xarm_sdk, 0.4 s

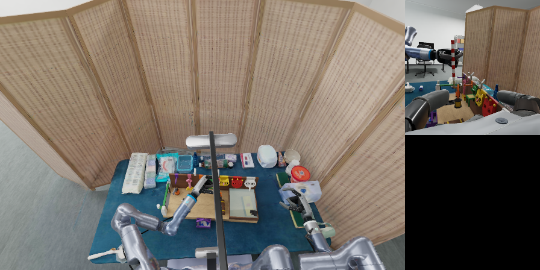R 313 -377 334, 45 88 14, 88 -47 8, 62, tips -15 88 131, -23 143 135, -28 81 85, -45 82 78, -63 85 73. L 386 -68 350, -12 -99 7, 99 -11 10, 12, tips -6 95 113, 14 113 143, 16 84 79, 34 90 74, 51 88 66. Camera -105 22 1252, 69 -2 -73, -5 -100 -2
right.set_servo_cartesian([312.7, -377.2, 334.0, 29.9, -80.8, -147.5])
right.set_gripper_position(501)
right.move_thumb(-15.2, 88.1, 131.0)
right.move_index(-22.9, 143.2, 134.9)
right.move_middle(-28.2, 81.5, 85.3)
right.move_ring(-45.0, 82.3, 77.6)
right.move_little(-63.1, 85.1, 72.5)
left.set_servo_cartesian([385.7, -67.9, 350.3, 53.3, 83.1, -43.3])
left.set_gripper_position(99)
left.move_thumb(-6.1, 94.9, 113.5)
left.move_index(14.3, 112.9, 143.5)
left.move_middle(16.2, 84.1, 79.2)
left.move_ring(34.1, 89.5, 73.6)
left.move_little(51.4, 87.7, 66.4)

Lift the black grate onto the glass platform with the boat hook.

right.set_servo_cartesian([312.7, -377.2, 334.0, 30.1, -80.8, -147.8])
right.set_gripper_position(555)
right.move_thumb(-15.1, 88.3, 130.8)
right.move_index(-22.9, 143.0, 134.9)
right.move_middle(-28.1, 81.5, 85.3)
left.set_servo_cartesian([410.5, -15.5, 351.5, 56.6, 83.3, -34.4])
left.set_gripper_position(0)
left.move_thumb(-6.1, 94.8, 113.8)
left.move_index(14.3, 112.8, 143.5)
